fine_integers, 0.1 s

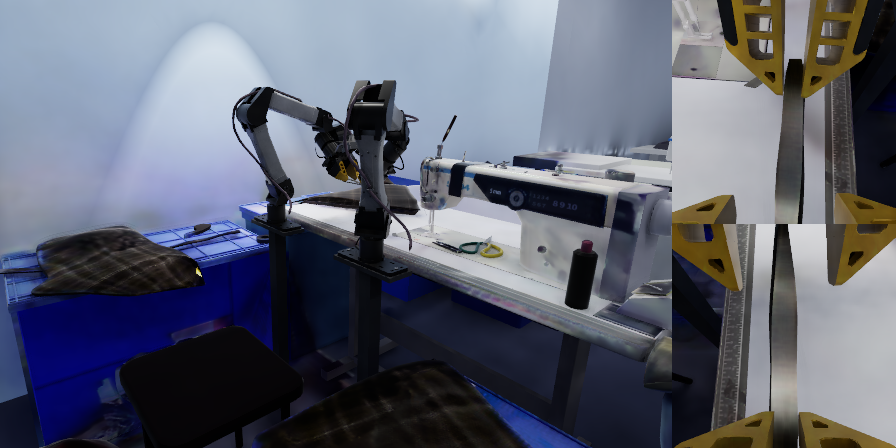R 199 10 159, -1 70 -71, 100 1 -1, 8. L 199 84 168, 5 -76 -65, -100 -9 3, 39. Camera -728 -972 410, 61 74 -28, 77 -63 1
19880,960,15861,-17596,-17664,-7108,845,19882,8371,16819,17968,-16209,8054,3924

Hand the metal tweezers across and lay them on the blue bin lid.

19880,959,15871,-17595,-17665,-7113,0,19759,8124,15433,17377,-16705,7759,3882
